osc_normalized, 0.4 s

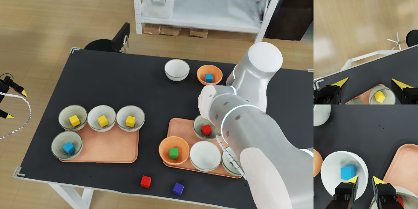R 716 -193 70, 24 9 -97, -91 -33 -26, 24. L 562 553 174, 25 -7 -97, 93 -25 26, 84. Camera 89 -15 940, 57 7 -82, 13 -99 0

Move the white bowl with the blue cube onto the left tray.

[0.012, 0.005, -0.067, 0.000, 0.000, 0.000, 1.00, 0.000, 0.000, 0.000, 0.000, 0.000, 0.000, -0.99]
